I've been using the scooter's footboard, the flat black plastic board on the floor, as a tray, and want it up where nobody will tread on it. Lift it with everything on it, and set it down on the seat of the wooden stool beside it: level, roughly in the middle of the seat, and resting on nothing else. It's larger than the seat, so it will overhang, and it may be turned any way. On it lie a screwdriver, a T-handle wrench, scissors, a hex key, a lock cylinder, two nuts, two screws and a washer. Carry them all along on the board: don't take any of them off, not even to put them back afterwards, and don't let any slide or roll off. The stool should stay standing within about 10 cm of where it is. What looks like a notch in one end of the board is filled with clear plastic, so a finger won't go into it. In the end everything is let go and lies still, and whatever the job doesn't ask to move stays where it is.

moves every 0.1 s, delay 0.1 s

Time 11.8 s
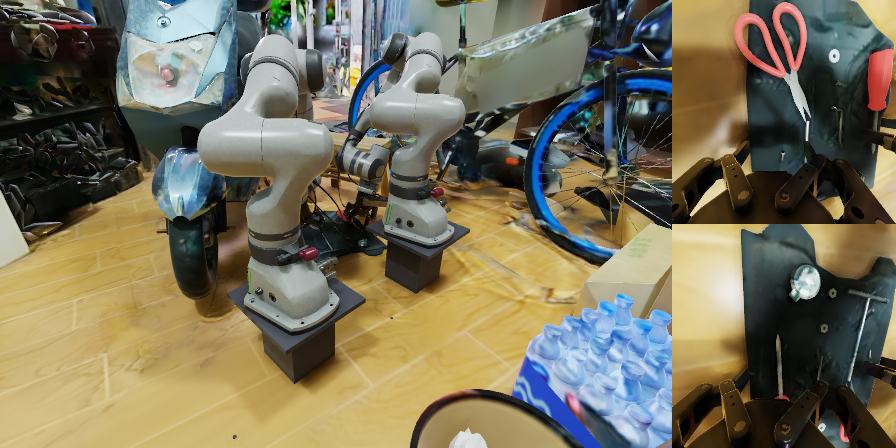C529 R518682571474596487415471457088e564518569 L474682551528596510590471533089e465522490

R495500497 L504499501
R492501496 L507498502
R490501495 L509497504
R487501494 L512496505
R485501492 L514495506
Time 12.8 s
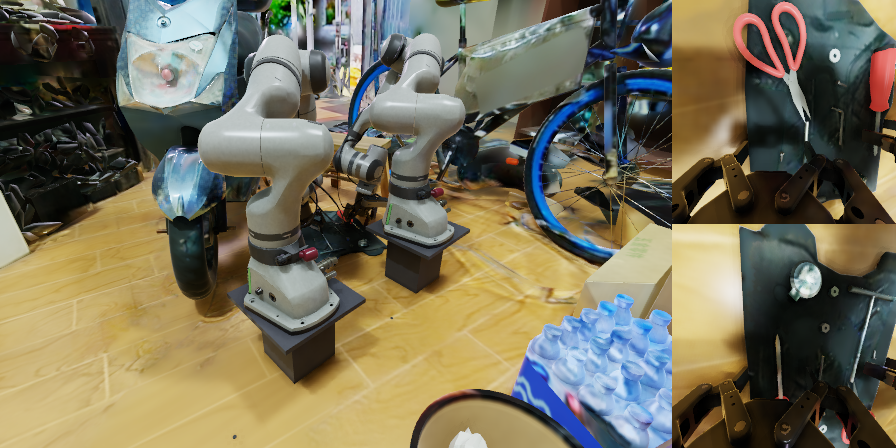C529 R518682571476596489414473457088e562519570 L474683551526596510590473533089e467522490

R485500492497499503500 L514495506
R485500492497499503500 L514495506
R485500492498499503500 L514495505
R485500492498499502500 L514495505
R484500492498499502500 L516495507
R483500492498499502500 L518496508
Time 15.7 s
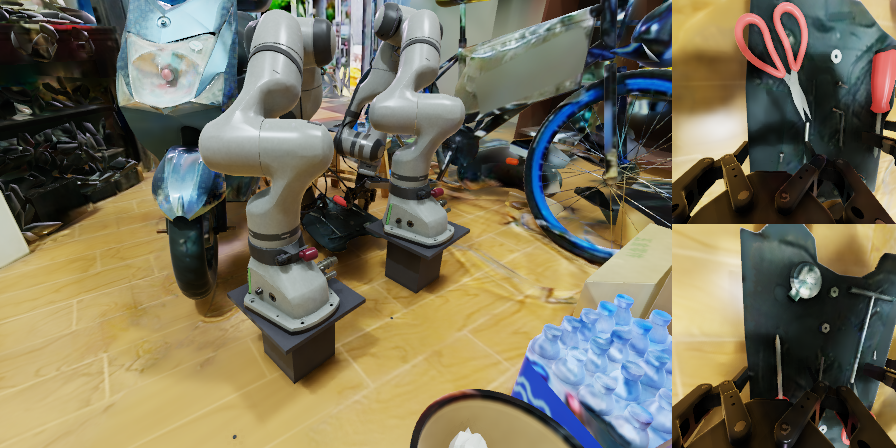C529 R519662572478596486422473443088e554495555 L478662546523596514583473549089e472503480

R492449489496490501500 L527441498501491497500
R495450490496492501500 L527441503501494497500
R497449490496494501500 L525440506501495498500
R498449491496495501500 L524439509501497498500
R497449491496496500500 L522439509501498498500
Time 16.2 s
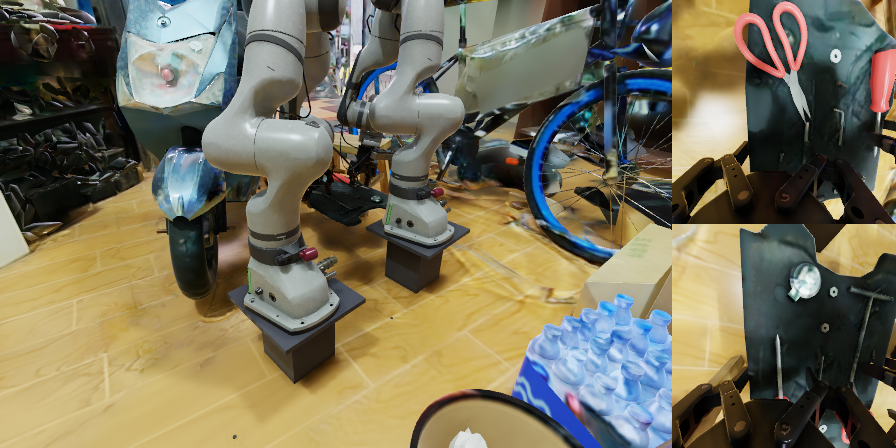C529 R521635575479596483431473433088e548474526 L485635543521596517575473560089e476484461

R496450491496497500500 L520440510501497498500
R495450492496496500500 L520439510501497498500
R495450498496495501500 L522440513501496498500
R495451502496494501500 L523441516501494498500
R495456511496492501500 L526446523502492499500
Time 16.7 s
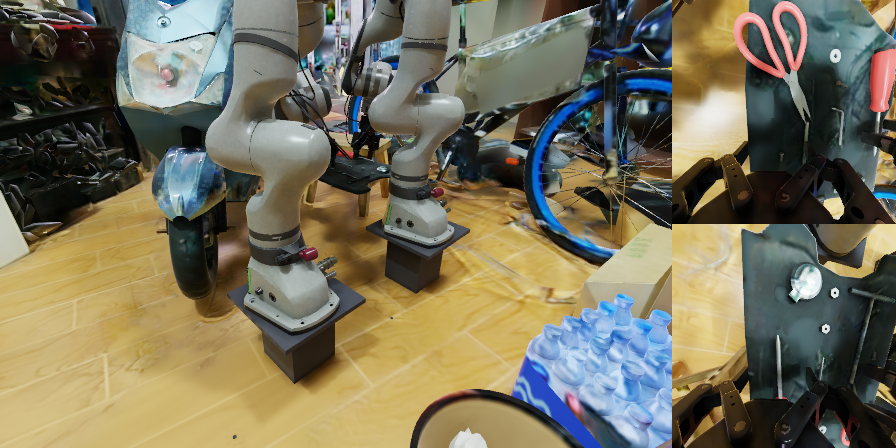C529 R524609579482596481436474428088e547467502 L489609545521596518571472564089e473473444

R496460517496490501500 L529450528502491499500
R496467524496490502500 L531457535502490499500
R496471528496489502500 L531462540502489499500
R495481527496491501500 L528472541502491500500
R494486523496493501500 L525479540503493500500
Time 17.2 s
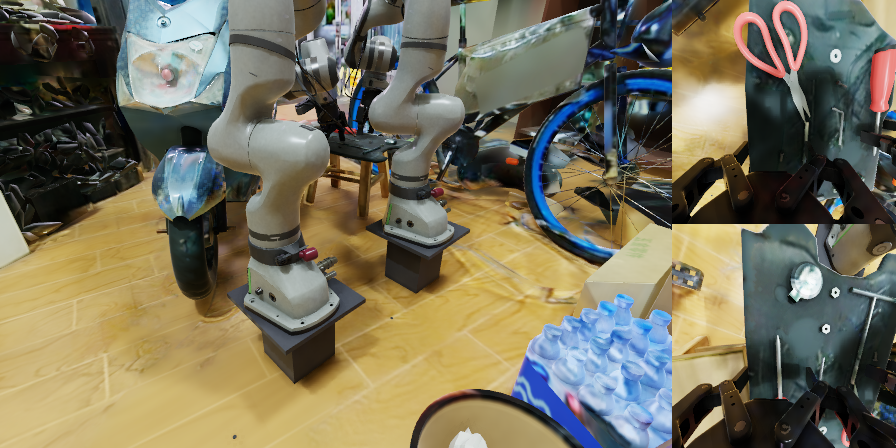C529 R527590596486597478449474418088e549468504 L499590557518596520560473576089e473472440

R493490518496493501500 L521482537503493499500
R493491518496494502500 L520483539503494499500
R493493520495495501500 L519484541503495499500
R494496521496495502500 L518487543503495499500
R493498521496496501500 L516489543504496498500
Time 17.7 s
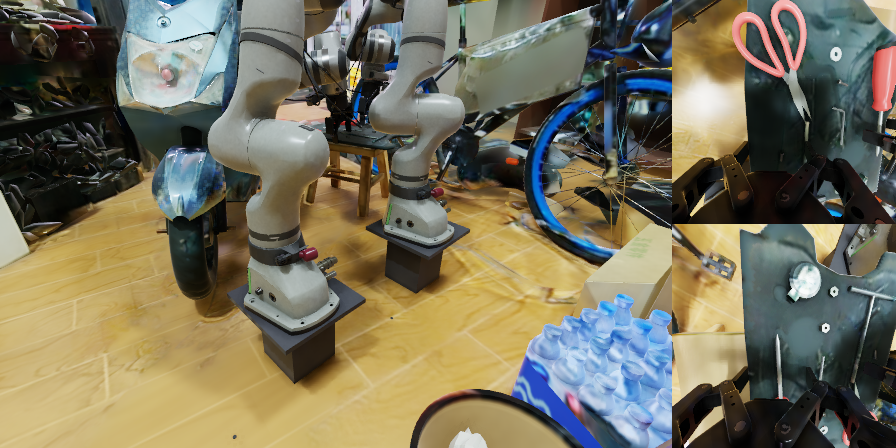C529 R529586614489597477457474414088e551471519 L505586571515597521552474582089e478477449

R492498521496497501500 L515491544504497498500
R492499521496497501500 L513492544503497498500
R492502521496498502500 L513495545503498499500
R492504521496499502500 L512496546503499499500
R491504521496499501500 L511497545504499498500
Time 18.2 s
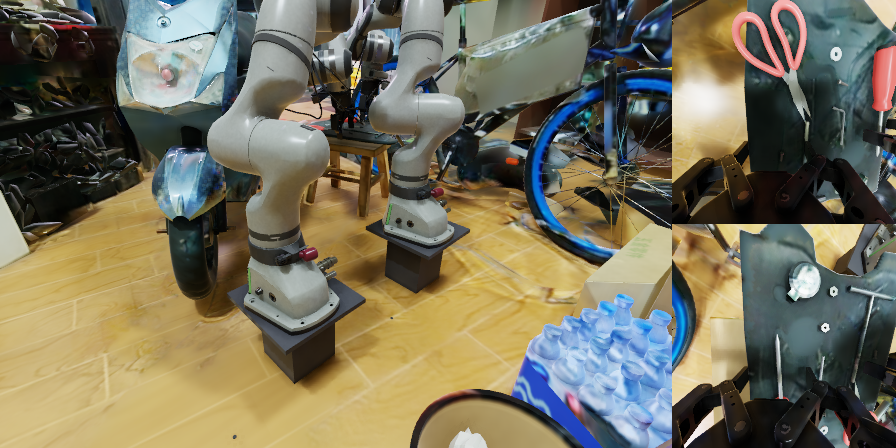C529 R530587632489597476460474412088e553478535 L508587588514597522548474584089e483486462

R490507520495499501500 L509499545504499498500e500527529
R489508520496499501500 L508501545504500498500
R489510519496500502500 L507501544503500498500
R488512518496500501500 L507504543503500498500
R488513517496500501500 L507506542504500498500
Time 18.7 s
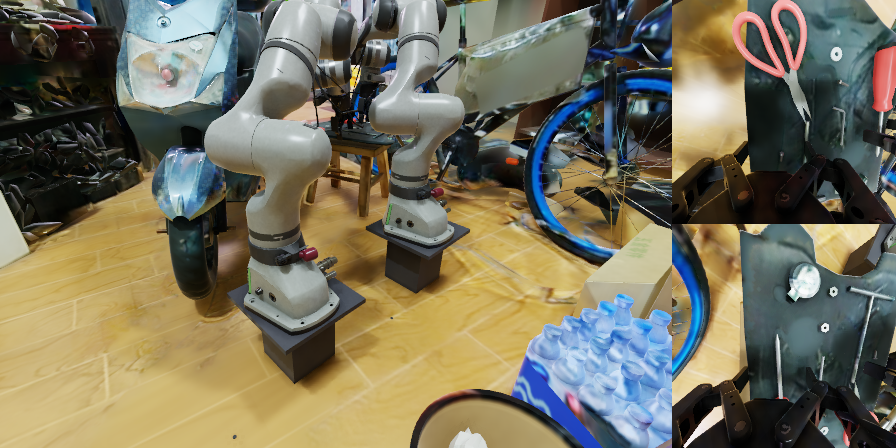C529 R530592649490597476460474412088e553489550 L508592605514597521548475584089e484500476

R486514517496500502500 L506507542504500498500
R485514512496499502500 L505507536504500498500
R486513506495499502500 L506504530504500498500
R485510502496499502500 L506502525504500498500
R486508499496500502500 L506499523504500498500
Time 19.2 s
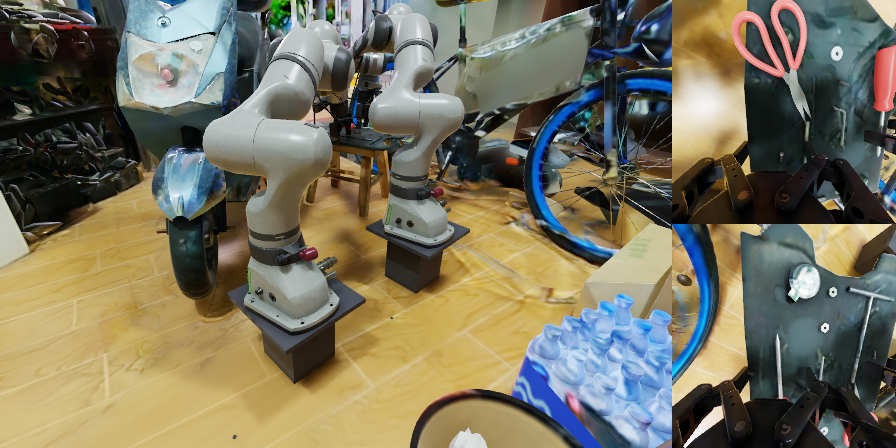C529 R528601661490597476460474412088e551502562 L506601618514597521549475584089e483518486

R487505497496500502500 L507497521504500498500
R487504495496499502500 L508496518504499498500
R488501491495499502500 L509493514504499498500
R488501489496499502500 L508493513505499498500
R487502489496500502500 L507494513505500498500
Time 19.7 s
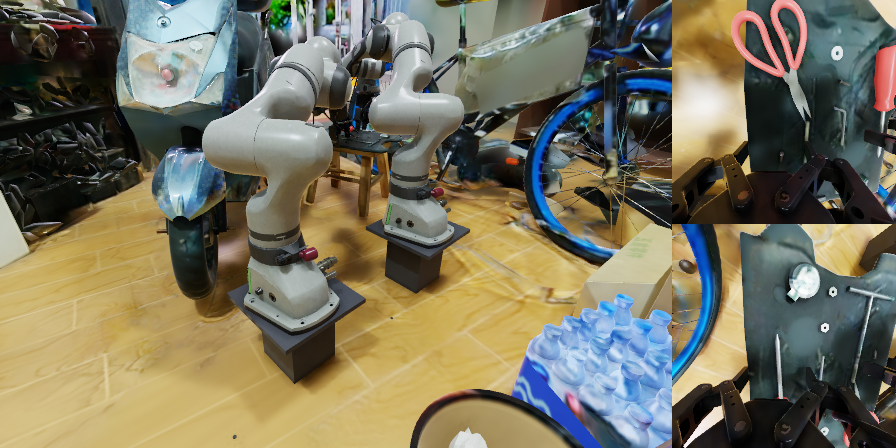C529 R527605665490597476460474412088e550508565 L506605622514597521548475584089e481528490

R487505490496500502500 L507497513505500498500
R487506490496499502500 L507498513504500498500
R487504490496499502500 L508496513504499498500
R488502488496499502500 L508496511504499498500
R488502487495500502500 L508496511505500498500
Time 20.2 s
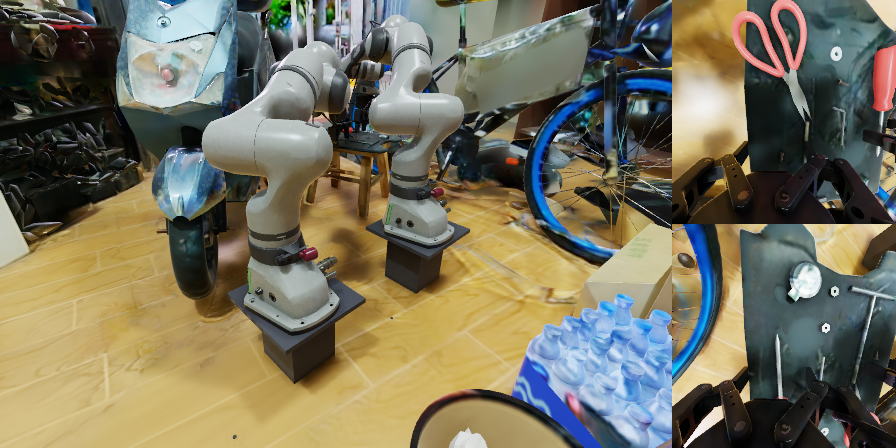C529 R527606667490597476460475412088e550510566 L505606623514597521548475584089e481531491

R488502486495500502500 L508496510505500498500
R488502486496500502500 L508496510505500498500
R488502486496499502500 L508496510504500498500
R488502486496499502500 L508496510504500498500
R488502486496499502500 L508496510504500498500
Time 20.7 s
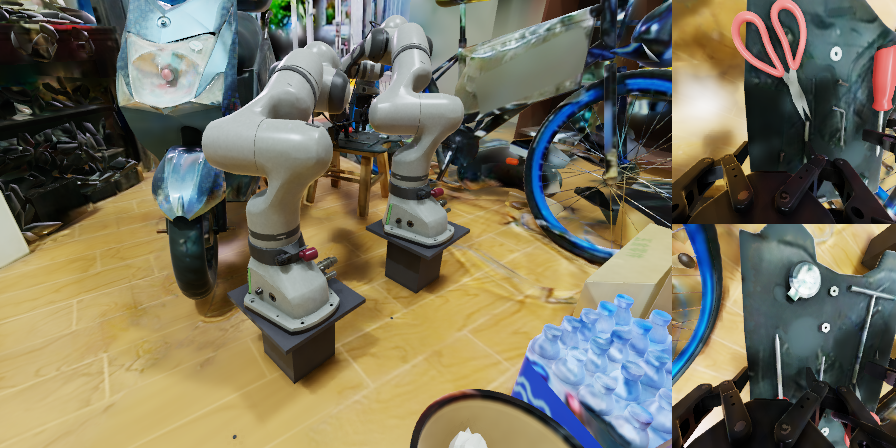C529 R527606667491597476460475412088e550510567 L505606623514597521548475584089e481531491

R488502486496499502500 L508496510505499498500
R488502486496499502500 L508496510505499498500
R488502486496500502500 L508496510505500498500
R488502486496500503500 L508496510504500499500
R488502486496500503500 L508496510504500498500
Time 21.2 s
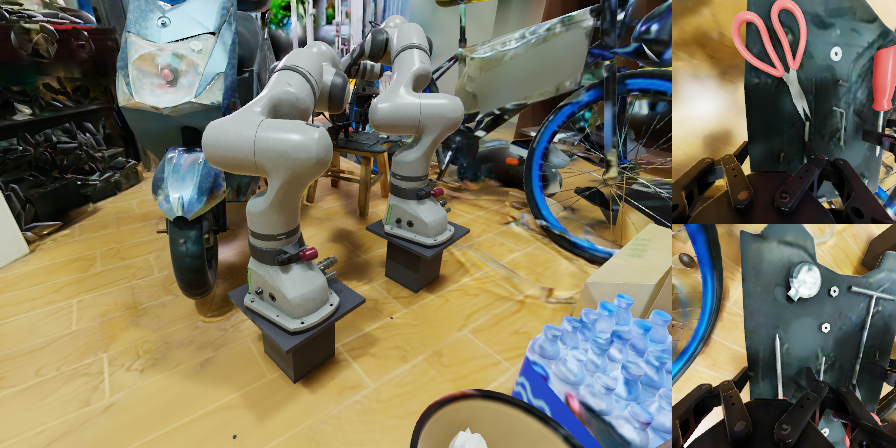C529 R527606667491597476460475412088e550510567 L505606623514597521548475584089e481531491

R488502486496499503500 L508496510504499498500
R488502486496499502500 L508496510505499498500
R488502486495499502500 L508496510505500498500
R488502486495500502500 L508496510505500498500
R488502486496500502500 L508496510504500498500
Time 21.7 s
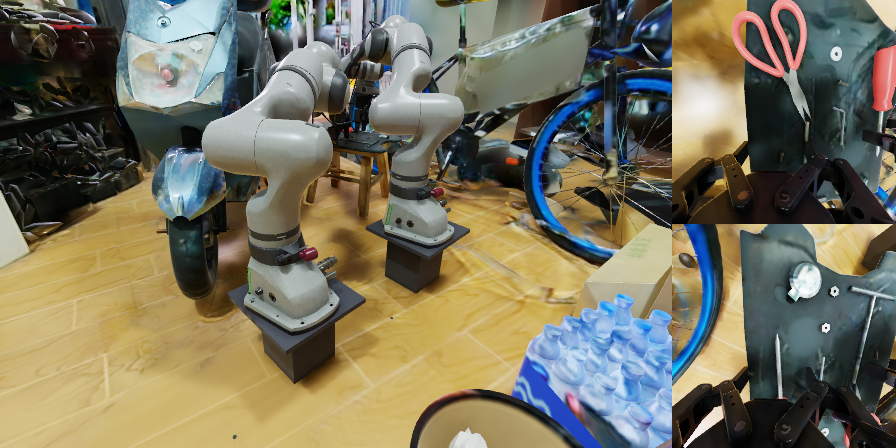C529 R527606667491597476460475412088e550510566 L505606623514597521548475584089e480531491

R488502486496500503500 L508496510504500498500
R488502486496499503500 L508496510504500498500
R488502486496499503500 L508496510505499498500
R488502486496499502500 L508496510505499498500
R488502486496500502500 L508496510505500499500
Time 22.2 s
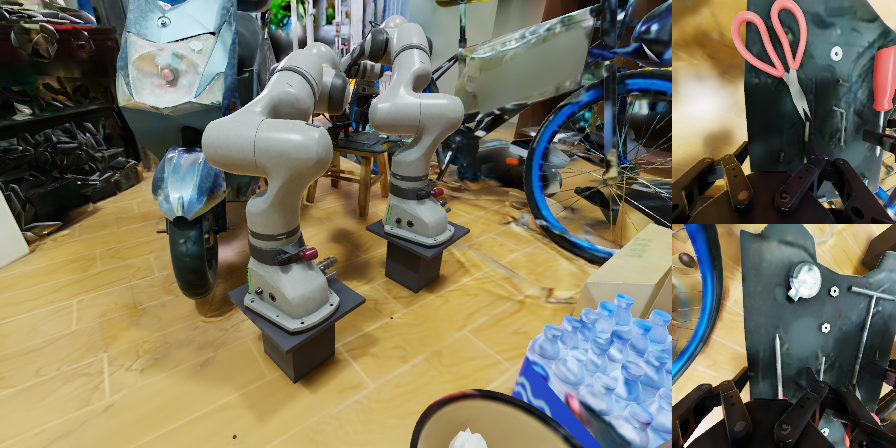C529 R527606667491597476460475412088e550510567 L505606623514597521548475584089e480532491

R488502486496500502500 L508496510504500499500
R488502486496500502500 L508496510504500498500
R488502486496499502500 L508496510504499498500
R488502486496499502500 L508496510505499498500
R488502486496499503500 L508496510505500498500
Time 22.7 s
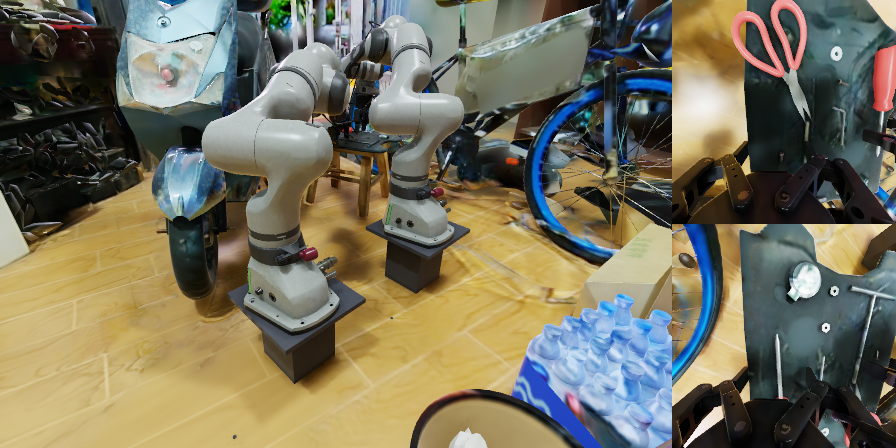C529 R527606667491597476460475412088e550510567 L505606623514597521548475584089e480532491

R488502486495500503500 L508496509505500498500
R488502486495500503500 L508496510504500498500
R488502486496500502500 L508496509504500498500
R489502486496499502500 L508496510504499498500
R489502486496499502500 L508496510505499498500
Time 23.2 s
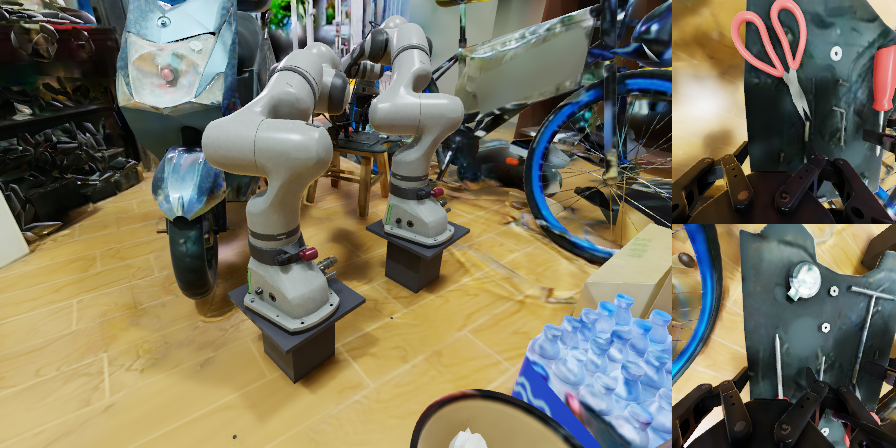C529 R527606667491597476460474412088e550511567 L505606623514597521548475584089e480531491

R489502486496499502500 L508496509505500499500
R488502486496500502500 L508496509505500499500
R488502486496500502500 L508496509504500498500
R488502486496500502500 L508496510504499498500
R489502486496499503500 L508496510504499498500
